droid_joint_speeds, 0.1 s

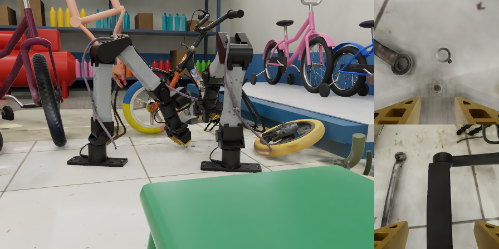R joints 15 84 51 -19 0 -1, 365 -128 107, 60 18 -78, 28 -96 0, 60. L joints -52 93 45 -14 -3 -7, 224 -44 23, 34 -33 -88, -70 -71 0, 30. Camera -1040 -187 361, 97 10 -20, 10 -99 1

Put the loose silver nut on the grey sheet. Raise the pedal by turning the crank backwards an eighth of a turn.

[0.00, 0.00, 0.00, 0.00, 0.00, 0.00, 0.36, 0.01, 0.12, 0.02, 0.10, 0.00, 0.01, 0.68]
